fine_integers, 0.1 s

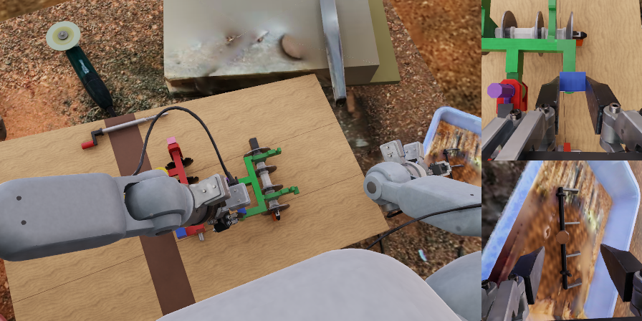R 246 -606 85, 3 -77 -64, -18 -64 75, 54. L 294 -64 266, -1 -48 -88, -100 4 -1, 22. Camera 101 9 1213, 30 -11 -95, -35 -94 0
24569,-60625,8490,22646,-1866,1304,5392,29421,-6384,26550,18972,-19807,4952,2189

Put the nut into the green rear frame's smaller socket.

24551,-60665,8497,22626,-1873,1314,5460,29569,-6369,26108,18994,-19709,5066,0
